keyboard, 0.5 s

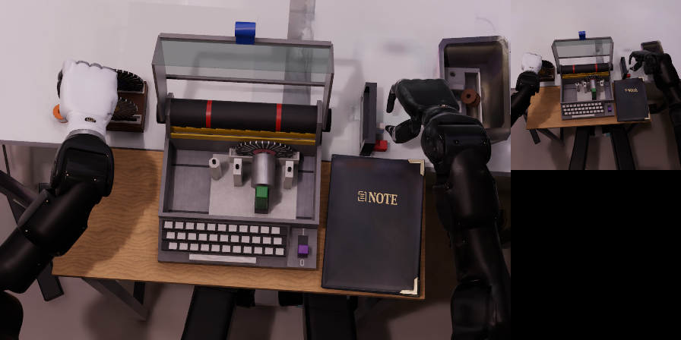R 213 1201 442, -53 85 -2, 6 6 100, 24, tips -28 92 161, -33 138 175, -34 100 113, -51 109 108, -69 116 101. L -244 1158 461, -21 96 18, 10 -16 98, 3, tips -11 118 149, -9 152 144, 8 124 97, 22 122 94, 44 125 93. Camera 1267, 0 96 28, 100 0 0

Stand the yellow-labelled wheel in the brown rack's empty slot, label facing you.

R> x3 L> f17 s1 x3
